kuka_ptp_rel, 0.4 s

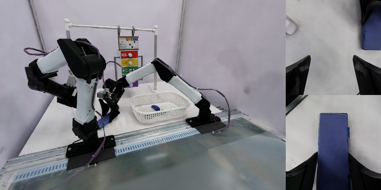R joints 59 143 114 -35 -54 -60, 177 225 24, -57 64 -53, 74 67 1, 52. L joints 46 72 51 -71 48 93, 201 369 122, 52 -53 -67, -71 -70 1, 74. Camera -499 243 456, 86 -30 -40, -33 -94 0

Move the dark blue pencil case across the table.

R: PTP_REL {A1 0.05, A2 0.09, A3 0.03, A4 0.12, A5 -0.04, A6 -0.05}
R: GRIP(11.3)
L: GRIP(74.8)
